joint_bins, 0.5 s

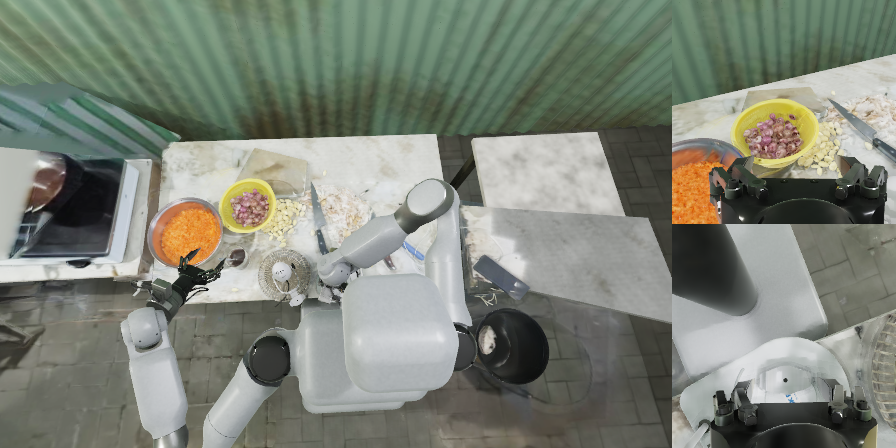R joints -143 -87 87 116 23 -33 -46, 198 64 28, -7 2 -100, 35 94 -1, 69. L joints 136 -51 -111 -124 -55 31 49, 297 439 274, 76 -32 -57, -39 -92 -1, 88. Camera 37 47 1308, 31 0 -95, -5 -100 -1

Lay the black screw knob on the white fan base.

151 139 148 139 141 131 110 193 128 128 128 128 128 128 128 255
